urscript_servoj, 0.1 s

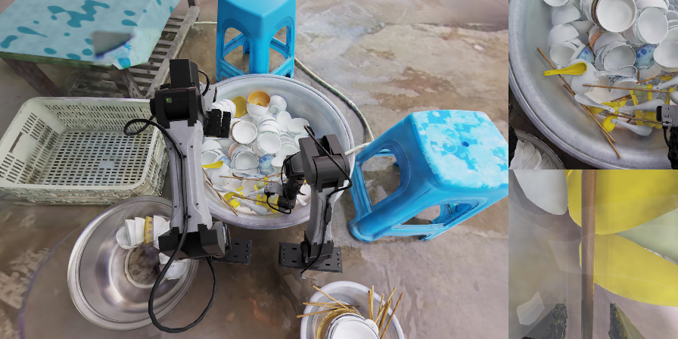R joints 13 122 48 -32 -14 -68, 204 -65 150, -31 18 -93, 92 -17 -34, 29. L joints 12 77 100 -84 7 10, 277 194 568, 48 -1 -88, 0 -100 2, 94. Camera -115 41 1101, 45 2 -89, 8 -100 2
servoj([0.2293, 2.1335, 0.8390, -0.5542, -0.2490, -1.1917]) # right
rq_move(177) # right
servoj([0.2147, 1.3426, 1.7407, -1.4716, 0.1185, 0.1675]) # left
rq_move(0) # left

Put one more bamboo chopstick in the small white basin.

servoj([0.2301, 2.1366, 0.8407, -0.5562, -0.2445, -1.1880]) # right
rq_move(187) # right
